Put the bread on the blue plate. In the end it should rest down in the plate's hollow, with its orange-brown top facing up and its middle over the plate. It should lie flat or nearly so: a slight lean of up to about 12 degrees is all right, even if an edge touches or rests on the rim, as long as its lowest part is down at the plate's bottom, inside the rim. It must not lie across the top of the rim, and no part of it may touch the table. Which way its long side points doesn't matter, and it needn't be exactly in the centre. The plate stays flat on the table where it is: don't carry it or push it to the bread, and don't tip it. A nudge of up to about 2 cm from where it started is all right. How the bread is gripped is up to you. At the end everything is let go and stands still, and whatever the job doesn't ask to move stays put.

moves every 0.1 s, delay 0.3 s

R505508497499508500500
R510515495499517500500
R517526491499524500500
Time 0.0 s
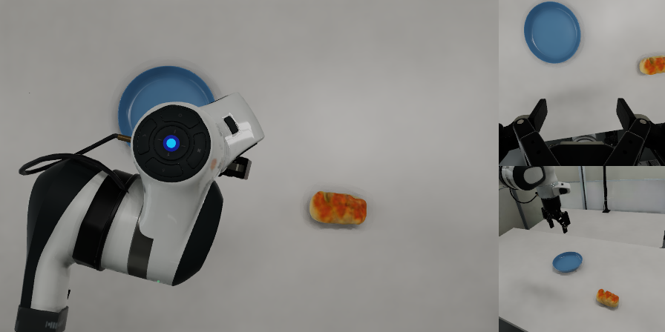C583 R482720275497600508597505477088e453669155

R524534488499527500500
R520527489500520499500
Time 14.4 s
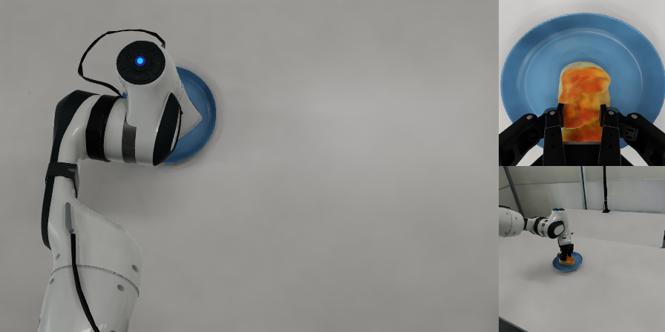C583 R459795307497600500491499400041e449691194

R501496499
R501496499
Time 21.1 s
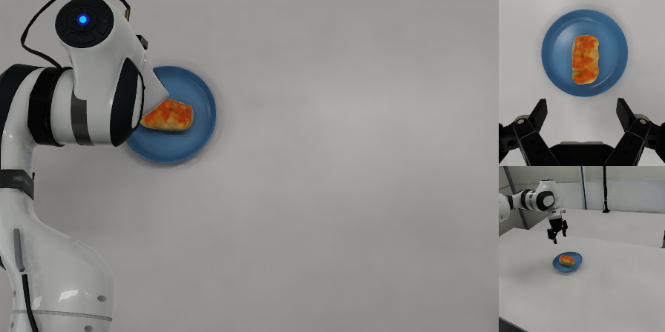C583 R452759309500600500489500401088e447687190

hold
hold
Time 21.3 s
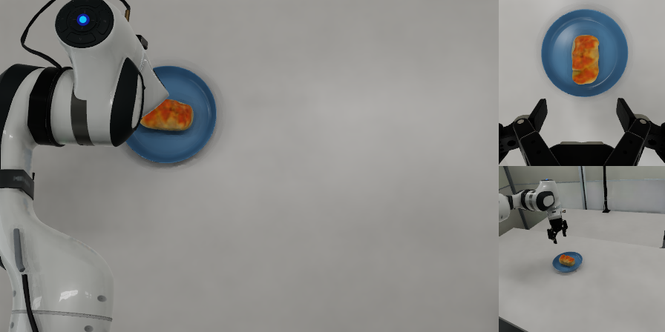C583 R452759309500600500489500401088e447687190

hold
hold
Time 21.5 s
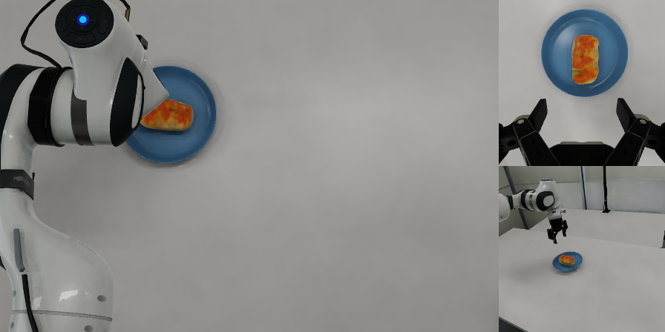C583 R452759309500600500489500401088e447687190

hold
hold
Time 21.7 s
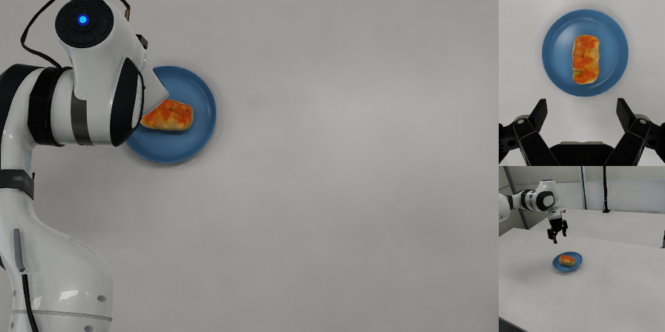C583 R452759309500600500489500401088e447687190

done
